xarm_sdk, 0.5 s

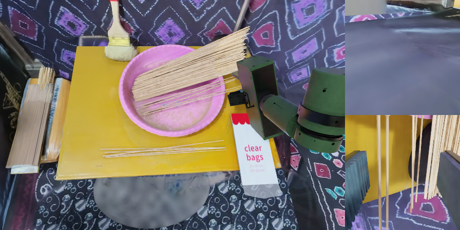R 552 -287 320, 73 3 -69, 65 31 70, 44. L 453 382 598, 78 4 -62, -62 -2 -78, 86. Camera 267 -98 782, 41 -3 -91, -5 -100 2
right.set_servo_cartesian([551.8, -287.4, 320.2, 134.5, 12.0, 103.7])
right.set_gripper_position(439)
left.set_servo_cartesian([453.3, 382.1, 598.3, -128.5, 0.5, -87.8])
left.set_gripper_position(848)

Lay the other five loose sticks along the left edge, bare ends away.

right.set_servo_cartesian([570.7, -286.0, 307.9, 134.5, 12.0, 104.6])
right.set_gripper_position(367)
left.set_servo_cartesian([453.2, 382.2, 598.3, -128.5, 0.5, -87.8])
